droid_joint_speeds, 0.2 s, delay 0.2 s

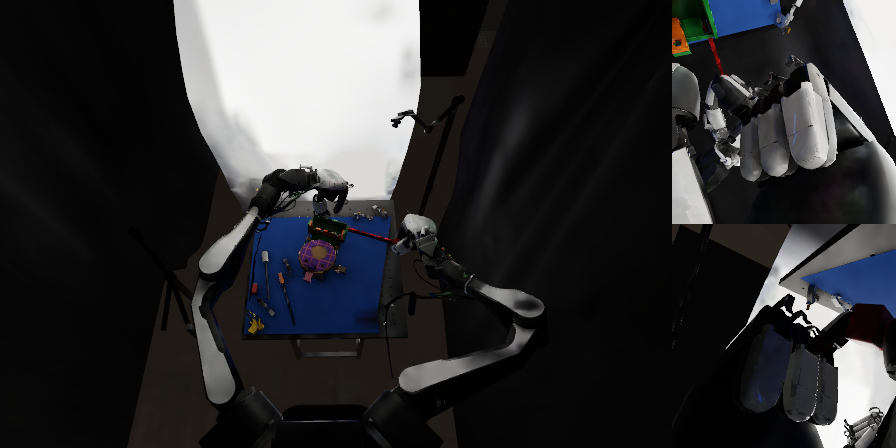R joints -29 -49 59 87 28 -110, 489 -219 84, 23 80 -55, -94 32 7, 18, tips 47 96 65, 49 51 71, 27 75 4, 40 74 -11, 54 71 -26. L joints -2 -99 120 -48 47 109, 549 -16 166, -61 -41 -68, 59 -81 -4, 15, tips 31 -95 70, 28 -56 72, 13 -73 13, 26 -76 -3, 41 -77 -15. Camera -139 -24 1206, 53 0 -85, 0 -100 0

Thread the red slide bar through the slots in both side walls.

[-0.01, 0.01, 0.00, -0.01, 0.02, 0.01, 1.00, 0.000, 0.000, 0.000, 0.000, 0.000, 0.000, 0.000, 0.000, 0.000, 0.000, 0.000, 0.000, 0.000, 0.000, 0.000, 0.00, 0.00, 0.00, 0.00, 0.00, 0.00, 0.79, 0.000, 0.000, 0.000, 0.000, 0.000, 0.000, 0.000, 0.000, 0.000, 0.000, 0.000, 0.000, 0.000, 0.000, 0.000]
